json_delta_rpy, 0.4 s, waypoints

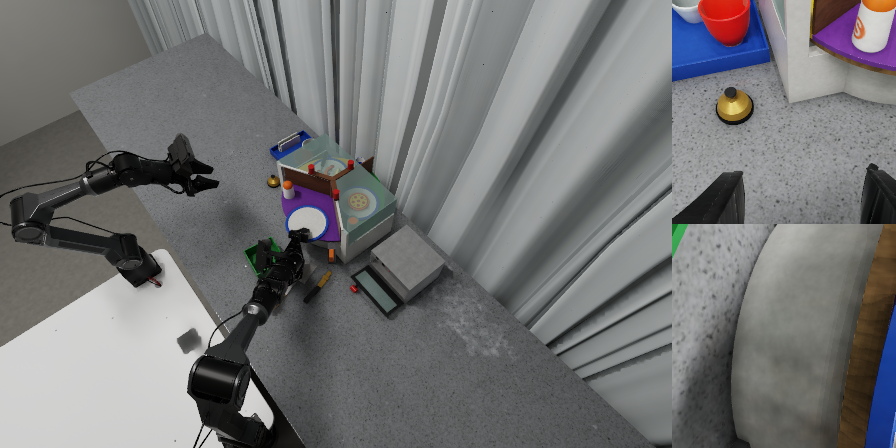R 394 -25 71, 72 45 -53, 45 28 85, 93. L 294 243 208, 78 -20 -59, -25 -97 -1, 49. Camera 111 -516 1065, 34 41 -84, 77 -64 0

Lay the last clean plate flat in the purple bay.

{"right": {"position": {"x": 18.3, "y": 13.2, "z": -10.4}, "rotation": {"roll": -1.1, "pitch": 2.2, "yaw": -0.1}, "grip": 0.94}, "left": {"position": {"x": -0.1, "y": -0.3, "z": 0.0}, "rotation": {"roll": -0.1, "pitch": 0.0, "yaw": 0.0}, "grip": 0.50}}
